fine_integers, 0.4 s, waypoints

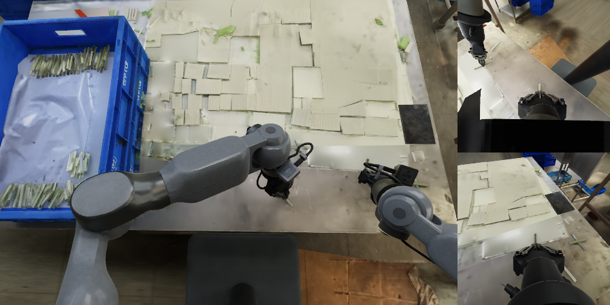R 489 -387 10, 47 -17 -87, -32 -95 1, 5. L 401 -131 10, -31 -29 -91, -69 73 0, 6. Camera 300 2 848, 28 5 -96, 2 -100 -5
48877,-38744,996,29116,-4830,7752,521,40072,-13102,1028,10105,-25326,2179,553

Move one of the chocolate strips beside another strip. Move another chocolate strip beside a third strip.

41915,-41647,3533,30364,202,8149,55,46199,-2099,4037,10861,-25040,2403,156
